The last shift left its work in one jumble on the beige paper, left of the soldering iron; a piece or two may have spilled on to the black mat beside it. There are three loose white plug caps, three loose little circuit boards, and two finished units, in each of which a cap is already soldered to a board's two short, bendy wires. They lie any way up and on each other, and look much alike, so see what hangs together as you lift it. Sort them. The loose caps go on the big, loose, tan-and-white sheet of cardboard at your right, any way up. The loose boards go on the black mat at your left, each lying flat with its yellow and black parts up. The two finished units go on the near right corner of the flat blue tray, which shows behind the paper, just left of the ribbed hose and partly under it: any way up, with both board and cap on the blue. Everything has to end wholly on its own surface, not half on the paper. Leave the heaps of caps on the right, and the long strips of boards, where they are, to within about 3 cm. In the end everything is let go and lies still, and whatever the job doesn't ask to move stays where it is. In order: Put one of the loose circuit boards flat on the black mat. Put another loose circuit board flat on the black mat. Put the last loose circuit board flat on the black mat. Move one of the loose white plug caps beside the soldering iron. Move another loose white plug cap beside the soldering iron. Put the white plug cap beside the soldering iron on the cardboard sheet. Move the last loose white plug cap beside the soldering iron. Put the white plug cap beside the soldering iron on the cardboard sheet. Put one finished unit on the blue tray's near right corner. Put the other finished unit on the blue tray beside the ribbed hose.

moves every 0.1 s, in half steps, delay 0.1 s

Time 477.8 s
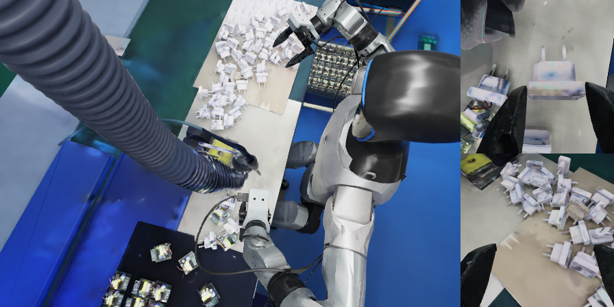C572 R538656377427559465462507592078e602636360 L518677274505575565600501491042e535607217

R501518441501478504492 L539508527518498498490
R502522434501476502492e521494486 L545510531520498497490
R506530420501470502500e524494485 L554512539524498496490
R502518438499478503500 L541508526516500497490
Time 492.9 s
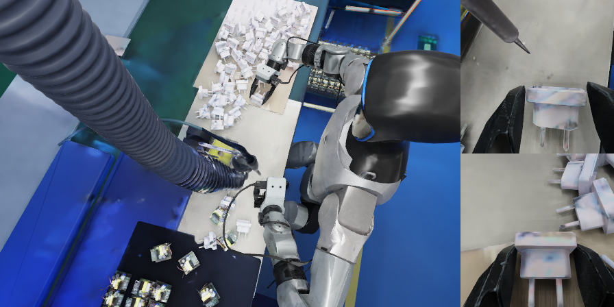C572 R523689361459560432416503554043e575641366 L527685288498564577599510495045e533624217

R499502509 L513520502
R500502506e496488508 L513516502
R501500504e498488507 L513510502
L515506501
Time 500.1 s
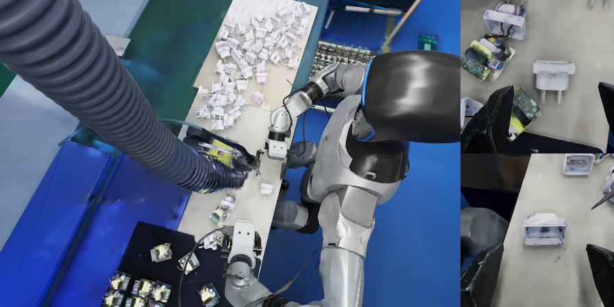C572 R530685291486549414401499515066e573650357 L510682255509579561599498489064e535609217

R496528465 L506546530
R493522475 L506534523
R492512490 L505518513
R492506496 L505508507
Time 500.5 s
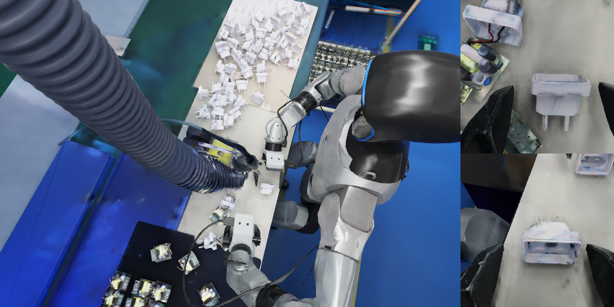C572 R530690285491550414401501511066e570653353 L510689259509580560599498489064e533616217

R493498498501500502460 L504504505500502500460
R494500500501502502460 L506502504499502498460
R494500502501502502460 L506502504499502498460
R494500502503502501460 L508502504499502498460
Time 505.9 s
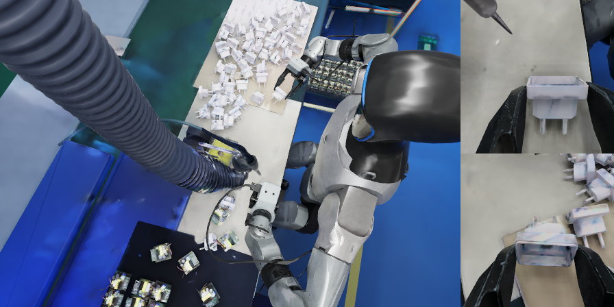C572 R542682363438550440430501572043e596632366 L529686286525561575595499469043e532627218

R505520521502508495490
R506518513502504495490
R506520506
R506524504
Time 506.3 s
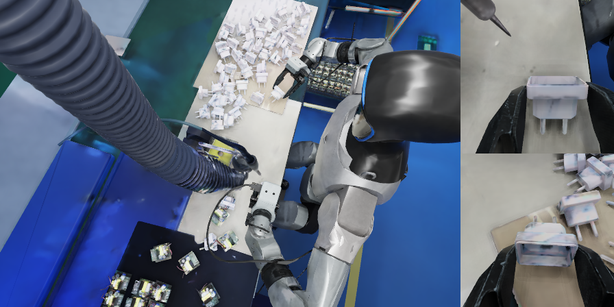C572 R541685365436550442434501575043e595635365 L529686286525561576595499469043e532627218

R506524504
R508524506502500495490
R508518506504500494490
R508514506504500494490
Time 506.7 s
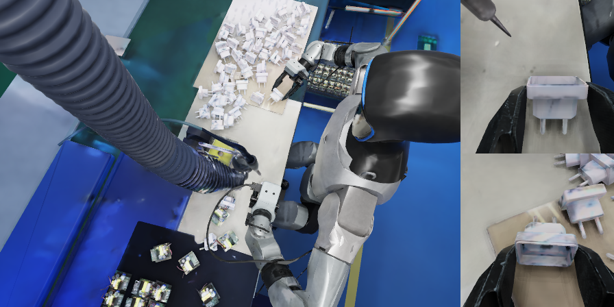C572 R541688365436550442433501575043e594637364 L529686286525560576595499469043e532627218

R508510506
R507508508
R507506508
R506506506
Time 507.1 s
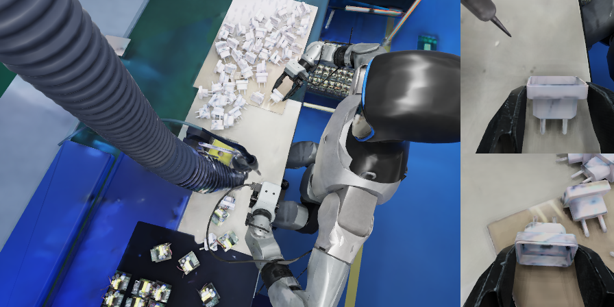C572 R541688365437551442433501574043e593637364 L529686286525560576595499469043e532627218

R506504504
R506504504
R503502503
R503502503
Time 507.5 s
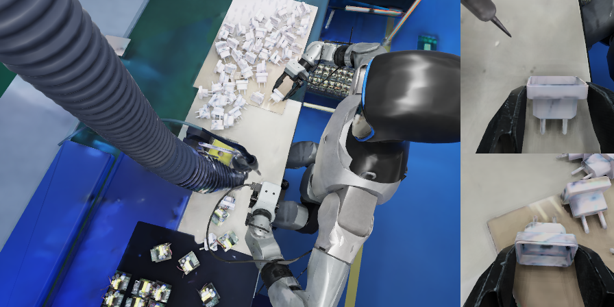C572 R542689366437552442433501574043e593637364 L529686286525560576595499469043e532627218

hold
hold
hold
hold
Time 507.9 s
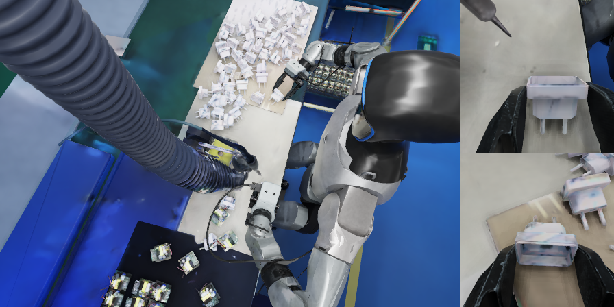C572 R542689366437553443433501575043e593637364 L529686286525560576595499469043e532627218

R500500500498500501515 L500500500500500500515
R500500500498500501515 L500500500500500500515
R497500499499500503513 L500500500500500500513
R495498498
R496498499
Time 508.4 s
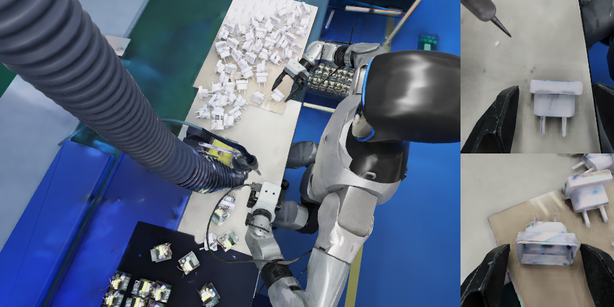C572 R542689366437553442433502574056e593637364 L529686286525560576595499469056e532627218

hold
hold
R515472514 L492472477
R533448529 L484442453
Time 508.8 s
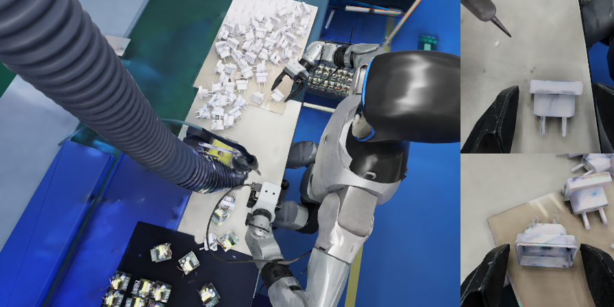C572 R543688366437552442433501575056e594636364 L529686284525562575595500469056e532624218

R527446499500492500500 L468436443500500500500
R505454466499484503500 L455448450501502502500
R495464438499478503500 L444464449497502503500
R496478457499486503500 L458478464
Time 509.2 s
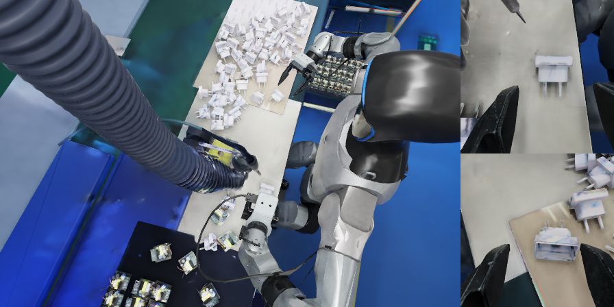C572 R547681365441552439429502570056e598630366 L524677276526563573594499467056e534615217

R494486451500486500500 L453484461495500504500
R490492442500484500500 L444484454493500505500
R493492426499478498500 L428482440489500506500
R497498442499484498500 L444486456493500505500
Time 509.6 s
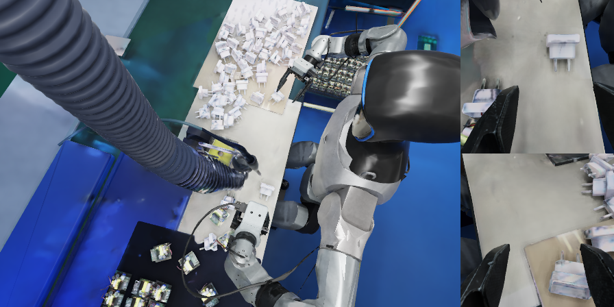C572 R544677354446550432422501563056e599625367 L515675267527567569593499464056e533614217

R497502442501484497500 L440490461492500507505
R495504436501484497500 L429494461490502508505
R493506424501482497500 L416496453486502509500
R495504443501486497500 L435500459487500506500
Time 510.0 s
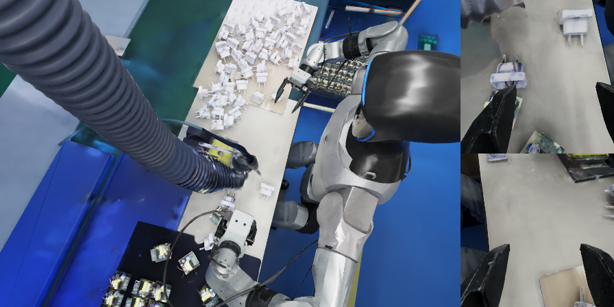C572 R543676345451550428418501557056e598624367 L507674263529569566592500460060e531617218

R495508443501486497500 L434510468484500508510
R493510437501486497500 L427520479482502508510
R488512424501484497500 L412526484481502511506
R497512442501488497500 L433520479482498508500
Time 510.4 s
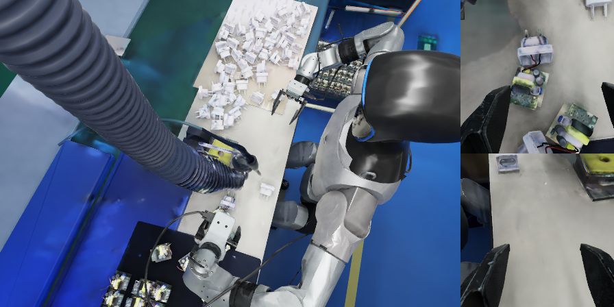C572 R540677335457550425414501550056e597626367 L496676260529575559590500456069e525624222

R497512437501488497505e495532493 L462508475487496506500
R493514431501488497505e492540490 L485500482495496504500
R489514419502486499500 L489494493
R491518419503484497500 L490494497
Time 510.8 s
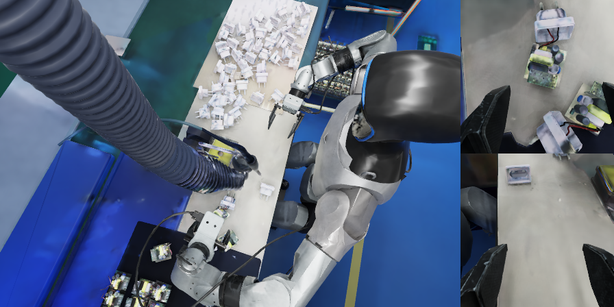C572 R537678324461549422411501545060e595632366 L491679258527580554590499456070e521627225

R493518418501484497500 L490494495
R494518422501486497500 L490494497
R500514445501490497500 L490494497
R501510453502490499500 L494494500
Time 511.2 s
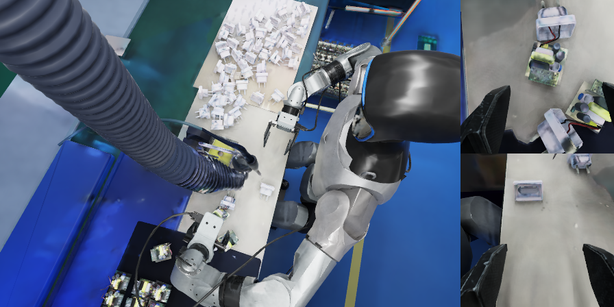C572 R534681310468549419407502538060e589640364 L490679257526580554590500457070e521627225

R498508458502492499500 L496496499e494486502
R498506456501492502500 Le494486502
R500506464500492500500 L504502499
R500504468501492502500 L506506498
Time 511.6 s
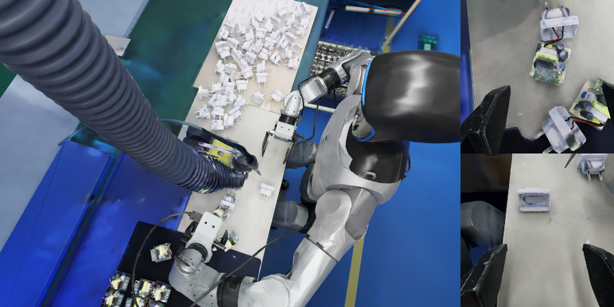C572 R533682305471550418406503535060e586643362 L490678257526580554590501456070e521626226

R499502473501494502500
R500504477
R501502478503494501500
R500500477501494502500
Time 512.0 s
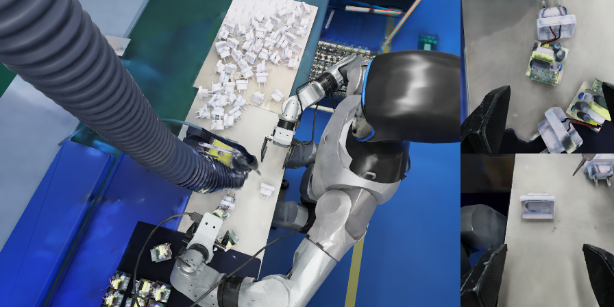C572 R533683301473550418406503533060e584646361 L490678257526580554590500457070e521626225

R500500477501494502500
R502498482
R501498491
R502498493
